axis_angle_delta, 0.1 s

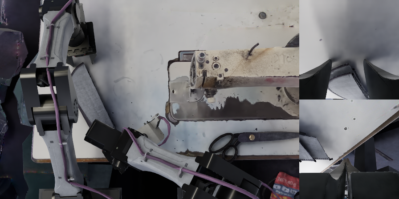R 121 103 17, 6 11 -99, -80 -59 -12, 0. L 411 200 13, -1 -1 -100, 15 -99 1, 53. Camera 45 3 1059, 23 0 -97, -1 -100 0

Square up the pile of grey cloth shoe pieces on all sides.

right position: 0.3 -0.1 0.0; rotation: 0.16 -0.24 -0.96 0.8
left position: -0.3 0.2 0.5; rotation: 0.94 -0.32 0.13 0.8; gripper: 5.5
